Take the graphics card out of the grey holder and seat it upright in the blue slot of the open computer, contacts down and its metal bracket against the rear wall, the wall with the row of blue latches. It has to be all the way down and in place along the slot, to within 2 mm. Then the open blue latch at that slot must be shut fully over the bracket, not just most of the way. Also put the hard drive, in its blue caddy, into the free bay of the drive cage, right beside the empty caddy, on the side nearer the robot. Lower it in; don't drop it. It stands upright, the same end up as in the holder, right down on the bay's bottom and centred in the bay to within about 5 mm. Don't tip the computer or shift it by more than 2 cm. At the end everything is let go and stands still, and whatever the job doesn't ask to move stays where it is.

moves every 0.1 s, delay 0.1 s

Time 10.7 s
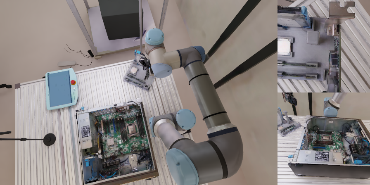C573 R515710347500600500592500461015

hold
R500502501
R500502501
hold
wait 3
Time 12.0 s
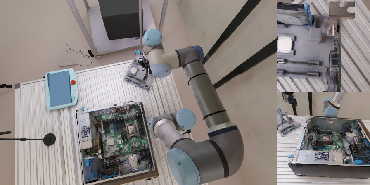C573 R513711346500600500593500462015

R427498455499485501490
R415499441498482501490
R408499426498479501490
R406500411498478500490
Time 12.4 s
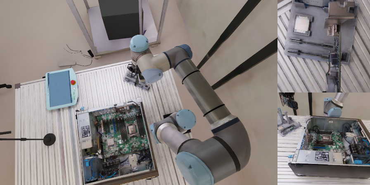C573 R496710337500600498596500473015

R428500427498483500490
R431500417498482500490
R435501407498481500490
R436501392498480500490
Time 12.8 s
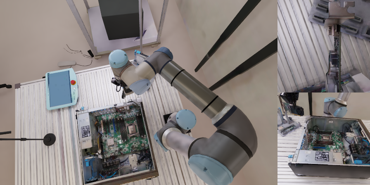C573 R479711320500600497599500487014

R451501412499484500490
R457501406499484499490
R464501404499484499490
R469502400498484499490
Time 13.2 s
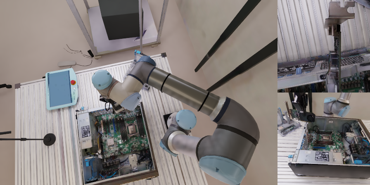C573 R465711297501600495600499502014

R475502402498485499490
R482502414499487499490
R488501434499490500490
R493500457500493500490
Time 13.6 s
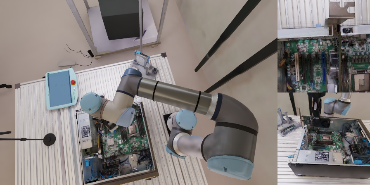C573 R457712272503600494599498516014

R496500475500496500490
R497499487
R498499494
R499499497
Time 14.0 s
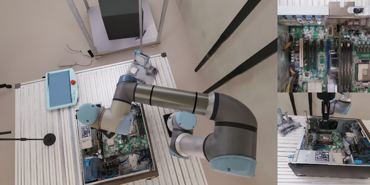C573 R456712264503600494598498521014

hold
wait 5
R498509502
R494533504
R491565507
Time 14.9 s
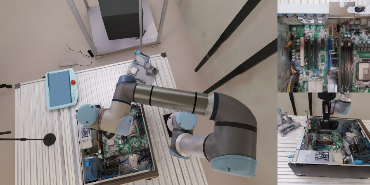C573 R456713263503600494598498521014

R493596509
R499614508499501500490
R506615507
R510595504
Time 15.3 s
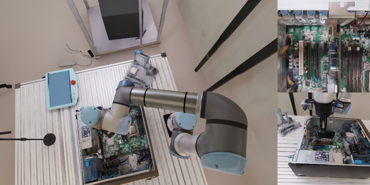C573 R454732265503600494598498521014

R509566502
R507539501
R504521500
R502510500
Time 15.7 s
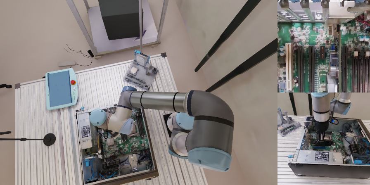C573 R455750266503600494598498520014

R501505500
R501503500
hold
hold
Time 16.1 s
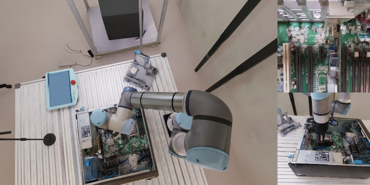C573 R456752266503600493598498520014

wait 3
R499501502
R499502505
R499503507
R498504508
R499504507
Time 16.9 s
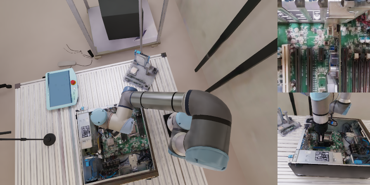C573 R456753267503600493598498520014

R499505506
R499505505
R499506504
R499505503
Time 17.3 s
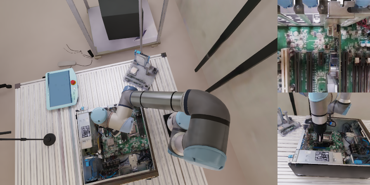C573 R456754268503600493598498520014

R500505502
R500505502
R500505501
R500505501
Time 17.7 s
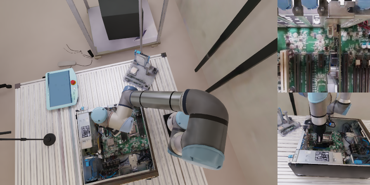C573 R455755269503600493598498520014

R500504501
R500504501
R500504500
R500504500
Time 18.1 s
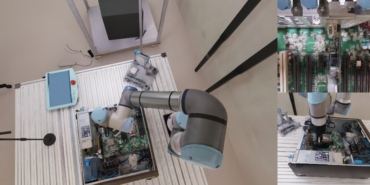C573 R455756269503600493598499520015

R500504500
R500504500
R500505500
R500505500
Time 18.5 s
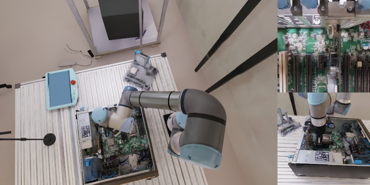C573 R455757269503600493598499520015

R500505500
R500504500
R501503500
R501502500
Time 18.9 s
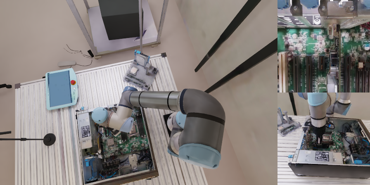C573 R455758269503600493598499520015

R502502500
R502502500
R502502500
R502502500
R502502500
R502502500
R502502500
R502502500
R502502500
R502502500
R502502500
R502502500500500500520
R502502500500500500520
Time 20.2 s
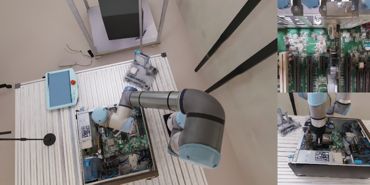C573 R455758269502600493598499520015

R502502500500500500520
R502502500500500499520
R500500500500500500511
hold
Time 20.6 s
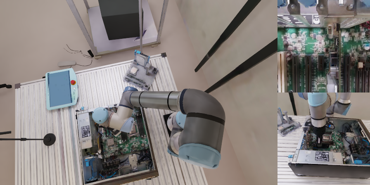C573 R455758269502600493598499520035

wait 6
R500494500
R500488500
R500482500
R500479500
R500477500
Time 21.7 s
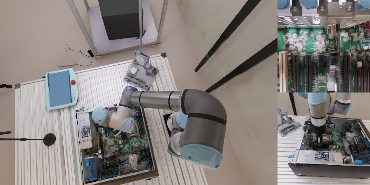C573 R455757269503600493598499520034

R500477500
R500476500500500500465
R500476500500500500466
R500475500500500500466
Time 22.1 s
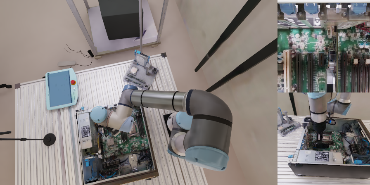C573 R455750269503600493598499520034

R500476500
R500482500500500500480
R500488500500500500495
R500493500
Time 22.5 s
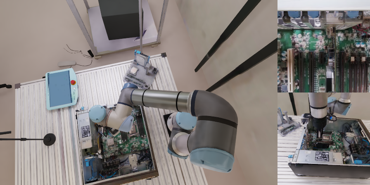C573 R455745269503600493598499520000

R500496500
hold
hold
hold
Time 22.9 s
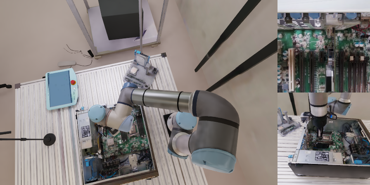C573 R455743269503600493598499520000

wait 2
R500501502499499499500
R498498505497499498500
R496495511494498495500
R493489518490498492500
R490483525485497490500
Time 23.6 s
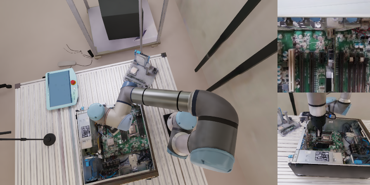C573 R455743270504600491598498521000

R488476532481497489500
R488469537477497489500
R488462542474498489500
R488456546471500491500
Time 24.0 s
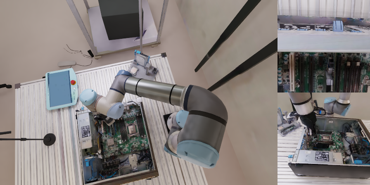C573 R452738277514596477597492524000

R489451548469501493500
R490447549469503495500
R491446549469504498500
R492447546472505500500
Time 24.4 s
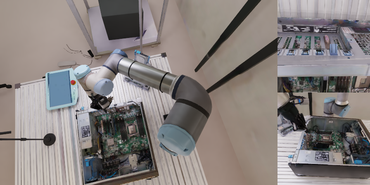C573 R449727288520587454596492526000

R494451542475505501500
R495459535479505502500
R497469527485504502500
R498480517490503501500
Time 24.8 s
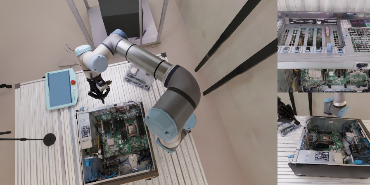C573 R448715299517575436597497523000

R499488510494502501500
R499494505497501500500
R499497502
hold
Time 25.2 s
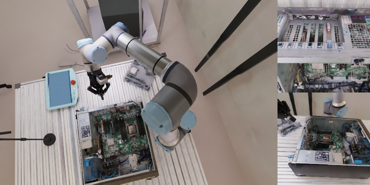C573 R447711302515571431598500522000

hold
hold
hold
hold
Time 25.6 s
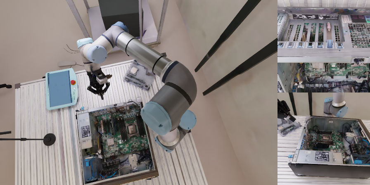C573 R447711302516571431598500522000

hold
R499511502
R497536506
R496569509
R498597509
R501608508
R503596505
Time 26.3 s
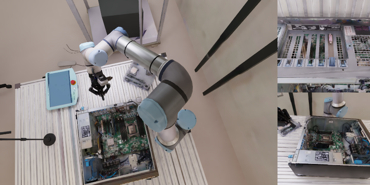C573 R446724304515571431598500521000

R504569502
R504543500
R503523500
R502511500
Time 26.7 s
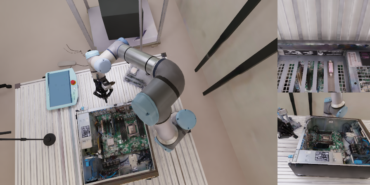C573 R446742305515571431598500521000

R501505500
R501503500
hold
hold
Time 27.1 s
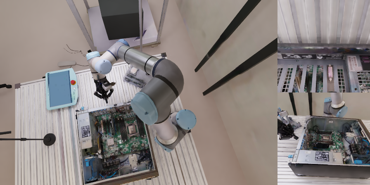C573 R447745305515571431598500521000

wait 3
R501499495
R502500489
R503498484
R503495480
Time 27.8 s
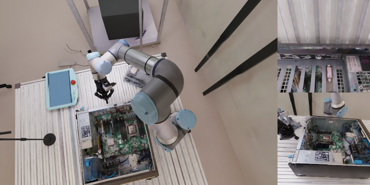C573 R447745304516571431598499522000

R503493480
R503493481
R502493485
R501494488
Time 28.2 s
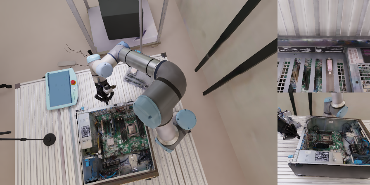C573 R448744299516571431598499522000

R501495492
R500495494
R500495496
R500495497
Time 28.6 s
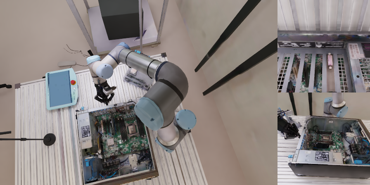C573 R449743298516571431598499522000

R500496499
R499496500
R499496503
R498496506
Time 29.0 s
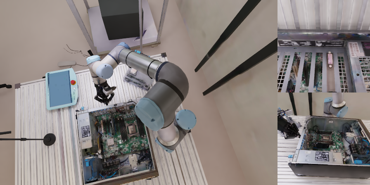C573 R449743297516571431598499522000

R497493510
R496490514
R496488516
R496484515500501500540
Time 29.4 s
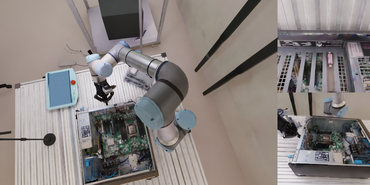C573 R448741299516571431598499522000

R497481513500501500540
R498479511500501500540
R498477509500500500540
R498475508500500501540
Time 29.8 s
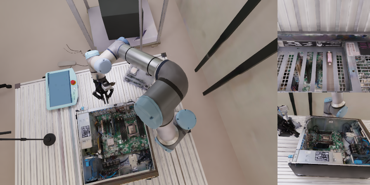C573 R448738302515570431598499521014

R498475508500500501533
R498478507500500501521
R498484505500500500521
R499490503500500500508
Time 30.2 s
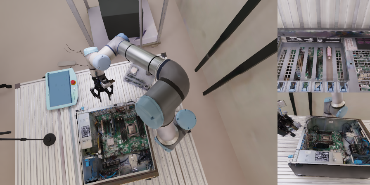C573 R447732304515570431598500521057

R499494502
R499496501
R499497501
R500498501
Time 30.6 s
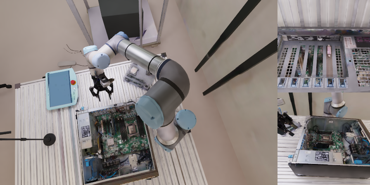C573 R447730305515570431598500521062

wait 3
R501500502501500501500
R503500509502498504500
R507500521504496508500
R513500534506493512500
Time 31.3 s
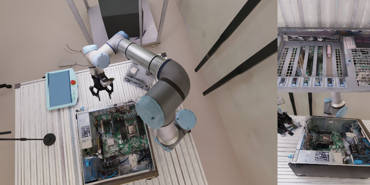C573 R447730305515571431598500521062

R519499549508490517500
R526499562511487520500
R533497574514484523500
R541496584517482525500
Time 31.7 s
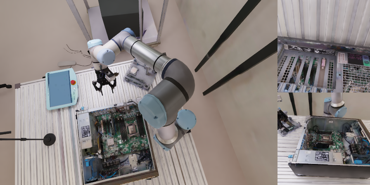C573 R451729317510577437595512529062

R549494591520479525500
R557492596522477524500
R564490598524475522500
R571487598526474519500
